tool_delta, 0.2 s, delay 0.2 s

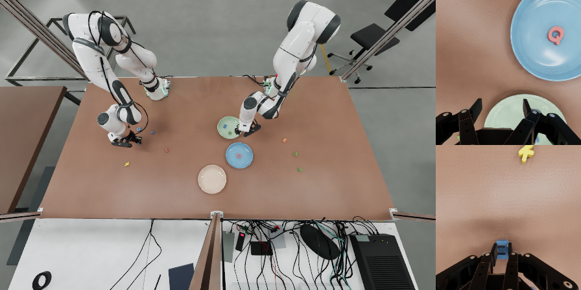R -626 1019 387, 1 100 -2, -99 1 13, 23. L 173 974 451, 4 100 0, -86 3 -51, 74. Camera 1051, -1 94 33, 100 1 0

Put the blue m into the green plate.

R484457462499499500478 L531457496497497497499
